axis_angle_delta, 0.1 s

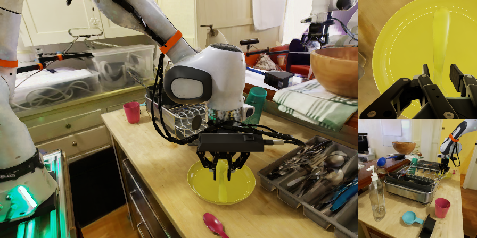R 494 -288 24, 0 0 -100, -81 59 0, 35. Camera 188 -645 427, 41 80 -43, 87 -48 -6

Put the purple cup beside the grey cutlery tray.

position: -0.7 0.9 2.3; rotation: 0.27 -0.46 -0.85 1.2; gripper: 3.5
